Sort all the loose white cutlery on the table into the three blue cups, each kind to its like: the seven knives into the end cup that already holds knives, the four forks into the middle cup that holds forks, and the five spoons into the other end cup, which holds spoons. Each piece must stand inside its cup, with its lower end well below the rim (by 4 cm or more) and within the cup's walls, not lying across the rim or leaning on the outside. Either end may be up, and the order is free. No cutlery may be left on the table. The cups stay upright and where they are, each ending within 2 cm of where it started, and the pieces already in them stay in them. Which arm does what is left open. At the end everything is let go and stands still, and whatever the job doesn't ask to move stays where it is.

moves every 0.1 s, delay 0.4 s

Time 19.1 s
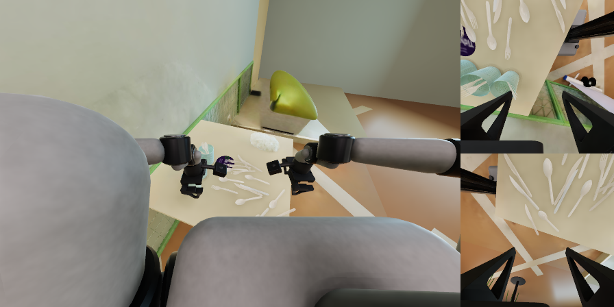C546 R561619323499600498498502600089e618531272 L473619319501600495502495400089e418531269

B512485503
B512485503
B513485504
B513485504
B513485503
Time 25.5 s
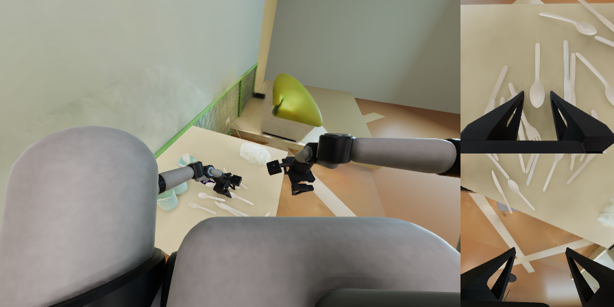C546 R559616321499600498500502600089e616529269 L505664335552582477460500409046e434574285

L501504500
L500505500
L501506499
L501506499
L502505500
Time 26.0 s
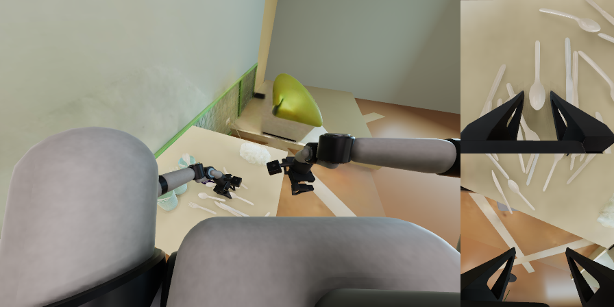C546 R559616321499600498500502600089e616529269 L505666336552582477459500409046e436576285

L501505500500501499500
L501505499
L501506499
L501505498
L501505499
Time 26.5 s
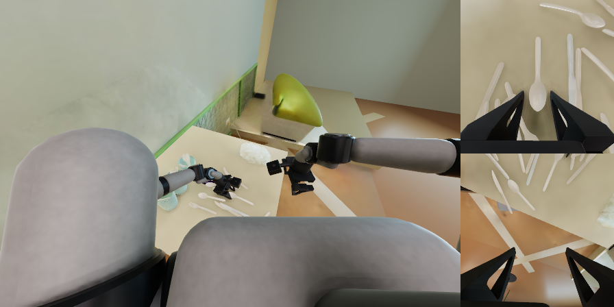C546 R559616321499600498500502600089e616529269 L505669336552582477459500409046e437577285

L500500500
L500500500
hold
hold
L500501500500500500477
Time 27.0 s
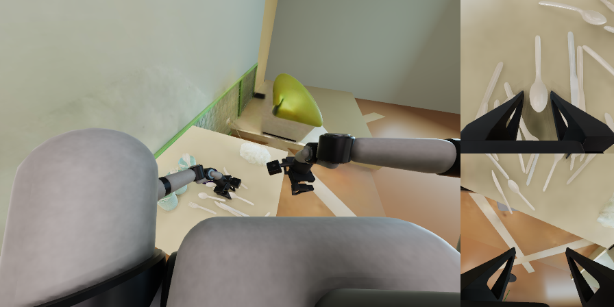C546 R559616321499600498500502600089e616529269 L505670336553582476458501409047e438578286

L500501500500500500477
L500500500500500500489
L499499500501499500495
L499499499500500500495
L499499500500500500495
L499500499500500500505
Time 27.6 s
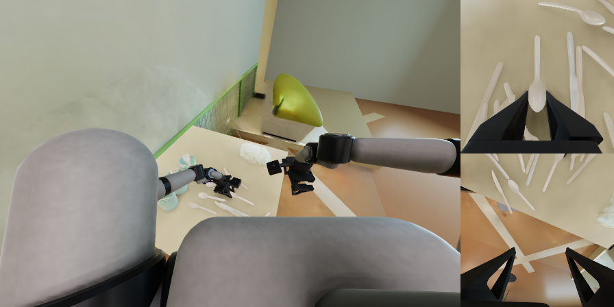C546 R559616321499600498500502600089e616529269 L505670336552582476457500410030e438578286

hold
hold
hold
hold
hold
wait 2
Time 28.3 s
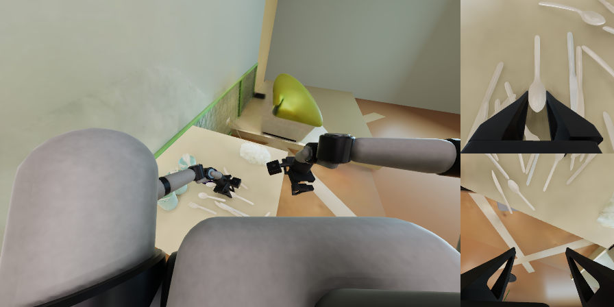C546 R559616321499600498500502600089e616529269 L505669336552582476458501409030e438578285

hold
L500487501503500504500
L500475501505500509500
L496455506508500516500
L490443512511500520500
L480439519512502520500
L469444522510503519500
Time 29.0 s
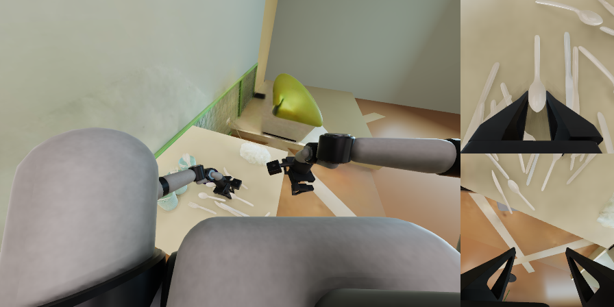C546 R559616321499600498500502600089e616529269 L505668333548584476457499410030e436575285

L460449524509502520500
L459449525510502520500
L461452524510503518500
L460455525509503518500
L455461526508502518500
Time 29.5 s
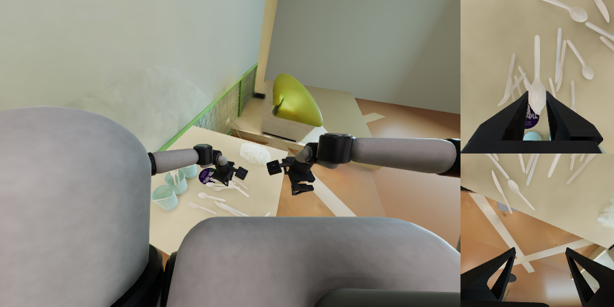C546 R559616321499600498500502600089e616529269 L497641340519598491456500410030e428554288

L455463527509502518500
L450466529509503519500
L446470531509503520500
L444473532509502519500
L445476531509502519500
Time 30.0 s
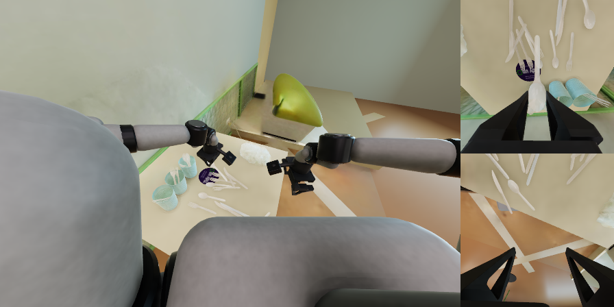C546 R559616321499600498500502600089e616529269 L479622351490599506452500412030e426537288

L451481527507501517500
L459486522505501514500
L472491516503501509500
L482494511502501505500
L493496507
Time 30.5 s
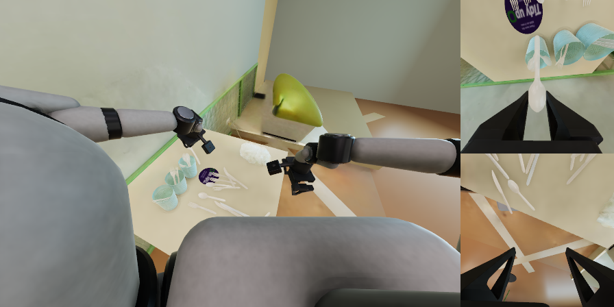C546 R559616321499600498500502600089e616529269 L451607368457587525447498415030e426527285

L500497505
L502497503
L502497503
L502497503
L502497503
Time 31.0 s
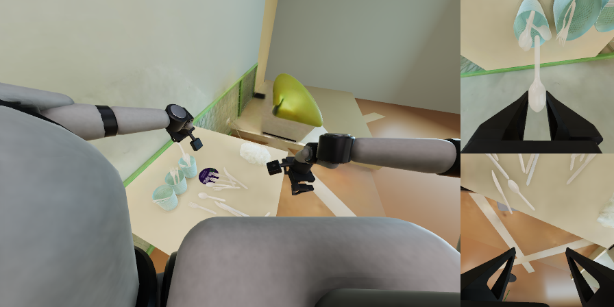C546 R559616321499600498500502600089e616529269 L439604373447580527448495415030e426526285

L502498502
L502499502
L502499501
hold
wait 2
L504509510502500504500
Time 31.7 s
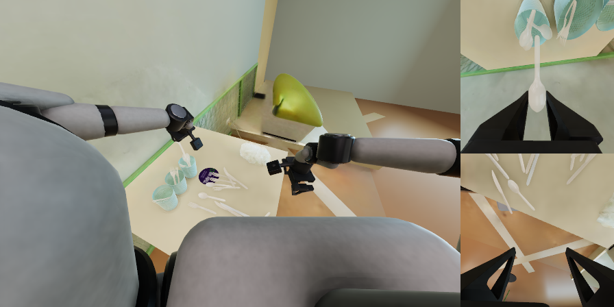C546 R559616321499600498500502600089e616529269 L439604374447580528447495415030e426526286

L507518520504501508500
L512537514504501508500
L512555502501501507500
L507555493499500504500
L505545492
L504537494
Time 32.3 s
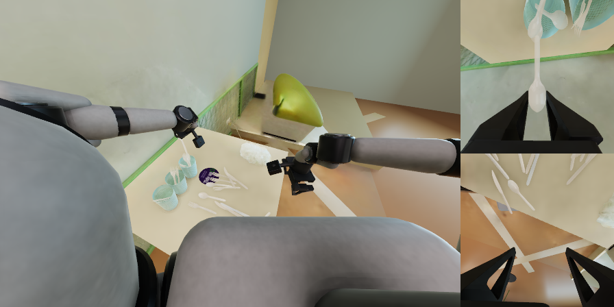C546 R559616321499600498500502600089e616529269 L440605381442573535446498416030e430530290

L502533495
L503530495
L503529494
L502517495499500499514
L501507497499500499514
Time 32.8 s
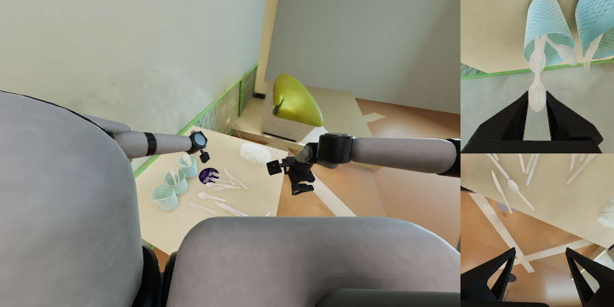C546 R559616321499600498500502600089e616529269 L443627380438570535446495416030e435544295

L499503498499500500509
L499502499
L499502498
L499502498
hold
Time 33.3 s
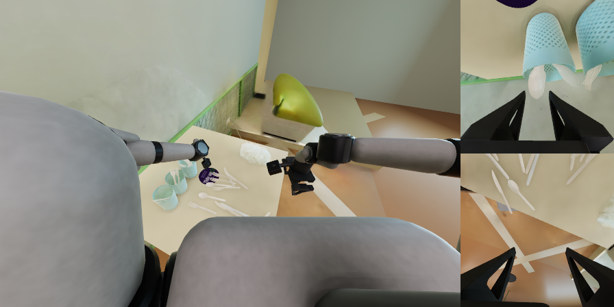C546 R559616321499600498500502600089e616529269 L444636378439571535446494416042e437549296

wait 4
L502487498500499498500
L505474497499498496500
L507467491497497491505
L507471483495495486505
L508487472493493482500
L510502465492492480500
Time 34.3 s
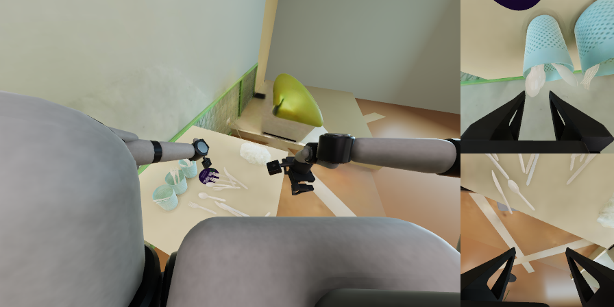C546 R559616321499600498500502600089e616529269 L445635377440572534446495416043e437549296

L516519456490492475500
L519532447487491470500
L518539445486490468500
L518540448487490468500
L518544452487491469500
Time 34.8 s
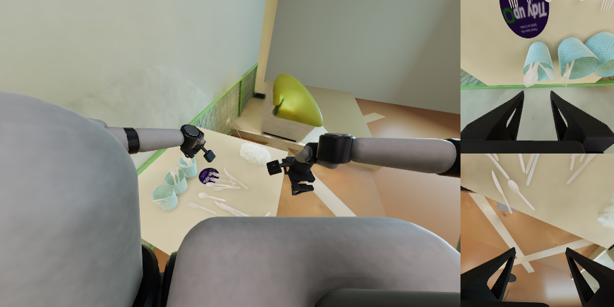C546 R559616321499600498500502600089e616529269 L453625366463591522454502412047e427539288

L518546455487491469500
L511547469489492476500
L505546478491493482500
L506534490495496489500
L509524494498499494500
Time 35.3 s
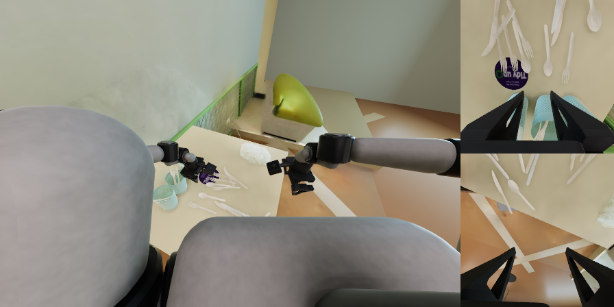C546 R559616321499600498500502600089e616529269 L465644342519598498469504405047e418545278

L508511498
L504502502
L500499503
L499499502
L499499502
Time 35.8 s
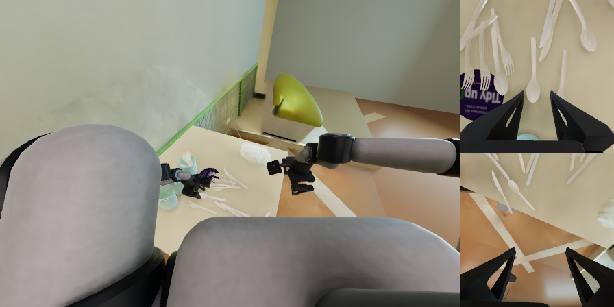C546 R559616321499600498500502600089e616529269 L467662333542590490478499402047e419558276

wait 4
L501511502
L501521504
L503519503
L506516496
L503510498
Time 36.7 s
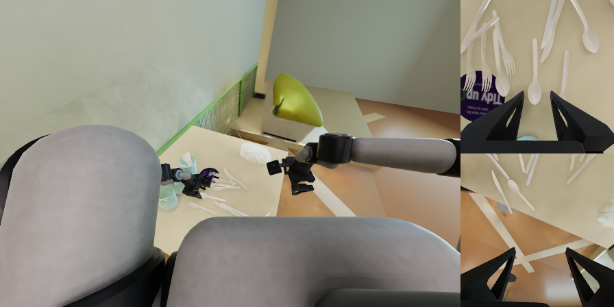C546 R559616321499600498500502600089e616529269 L467662334542590491478500403047e420559276

L501506500
L501503499499500500477
L502502498499501500477
L502502498500501500489
L501501498
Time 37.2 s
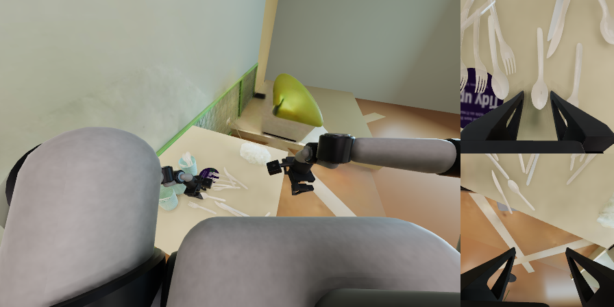C546 R559616321499600498500502600089e616529269 L467669336542590491478501403047e423564278

L501501497
L500502497
L500502498
L501501498
hold
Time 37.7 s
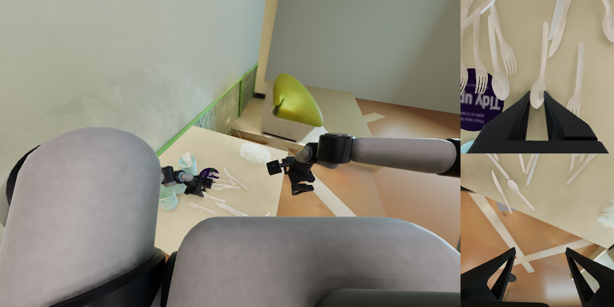C546 R559616321499600498500502600089e616529269 L467669337541591491477501403024e423565278

hold
L499499500
L499497500
L500492500500499500523
L500487501500499500523
L498486500499500500513
L498484503
L498484503
L498485501
L498491499
L498496500
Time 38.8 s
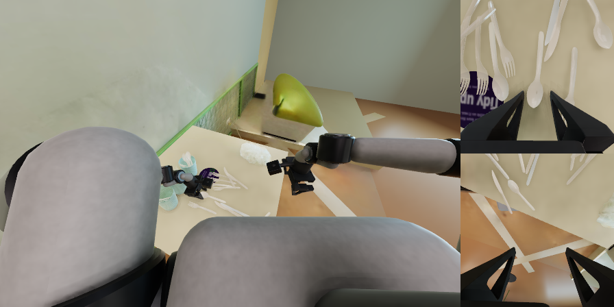C546 R559616321499600498500502600089e616529269 L468666336542590490477501403046e422563277

L499498500
hold
hold
hold
hold
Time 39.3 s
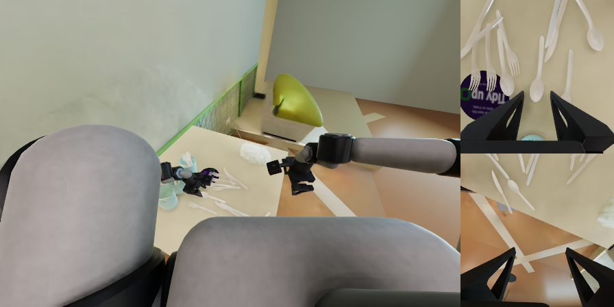C546 R559616321499600498500502600089e616529269 L468662336542590491477501403047e420559277

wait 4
L500502500
L500504501500501500500
L501506501500503500500
L502506501501503500500
L504505502501503500500
L503505504501503500500
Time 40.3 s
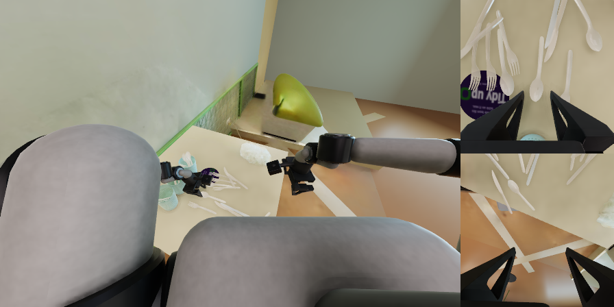C546 R559616321499600498500502600089e616529269 L468662336542590490477500403047e420559277

L502506503501503499500
L503506502501503499500
L502506500
L503505501500503500500
L502505502501503500500
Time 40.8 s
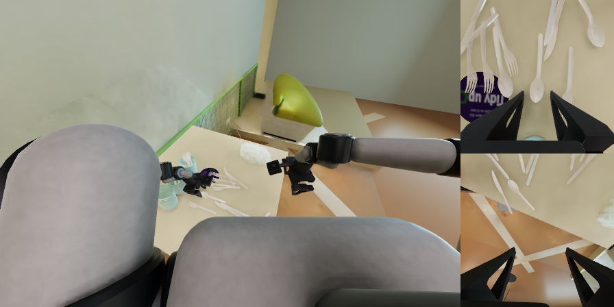C546 R559616321499600498500502600089e616529269 L468664337541591489473500404047e421561278

L502506502501503500500
L502507501500503499500
L502507501500503499500
L502506501501503500500
L502505500
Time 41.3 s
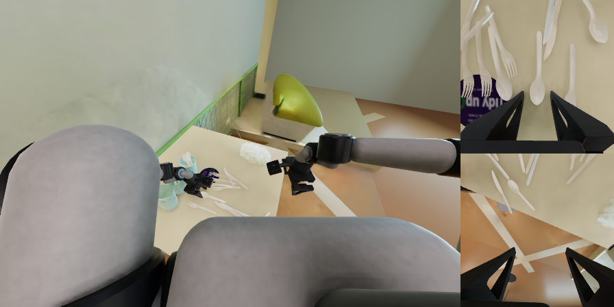C546 R559616321499600498500502600089e616529269 L468666337540591487469500405047e423563279

L502504501
L501506501
L501506502
L502505501
L502505501
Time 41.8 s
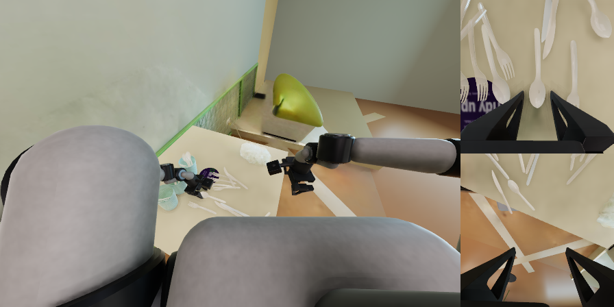C546 R559616321499600498500502600089e616529269 L468668336540591486466500406047e424565280

L502505502
L502504502501500499478
L500500500500500500477
L500500500500500500488
L500500502
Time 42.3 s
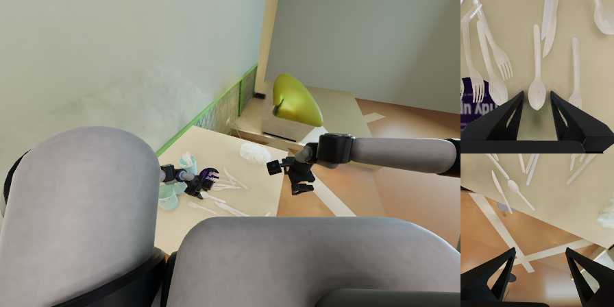C546 R559616321499600498500502600089e616529269 L468670336540591485466500406047e425566280

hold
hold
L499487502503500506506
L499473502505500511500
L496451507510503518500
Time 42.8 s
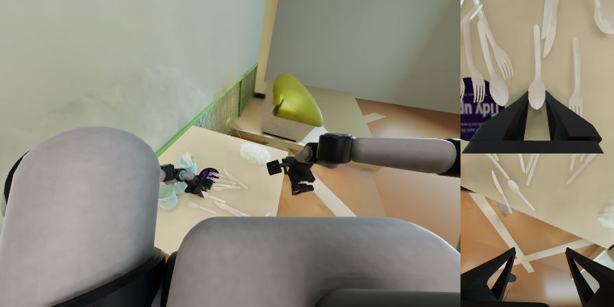C546 R559616321499600498500502600089e616529269 L468670337540590485465500406028e424565280

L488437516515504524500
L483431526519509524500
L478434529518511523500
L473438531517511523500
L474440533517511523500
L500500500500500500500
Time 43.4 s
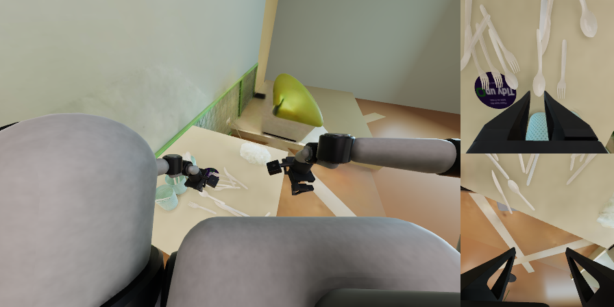C546 R559616321499600498500502600089e616529269 L467651337513599497460503408024e419550278

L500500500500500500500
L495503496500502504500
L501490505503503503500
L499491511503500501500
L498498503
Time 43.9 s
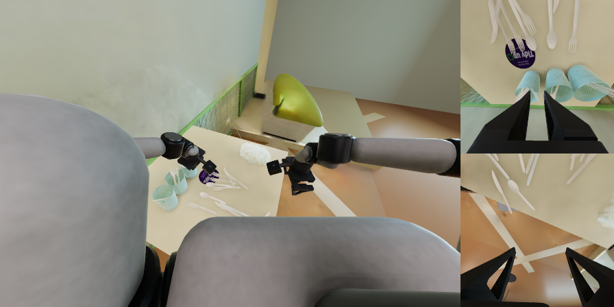C546 R559616321499600498500502600089e616529269 L459630348488598517448508415024e418535277

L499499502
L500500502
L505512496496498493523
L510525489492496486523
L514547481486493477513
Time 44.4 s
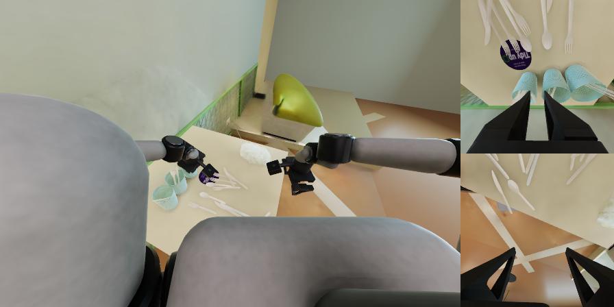C546 R559616321499600498500502600089e616529269 L459629347485597518446507416024e418535277

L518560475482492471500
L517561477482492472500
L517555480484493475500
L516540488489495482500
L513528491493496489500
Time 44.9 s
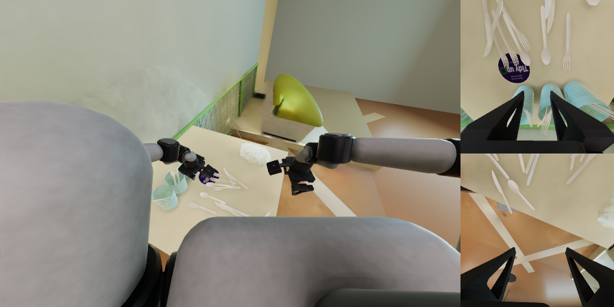C546 R559616321499600498500502600089e616529269 L461637345502600507452507413046e418539277

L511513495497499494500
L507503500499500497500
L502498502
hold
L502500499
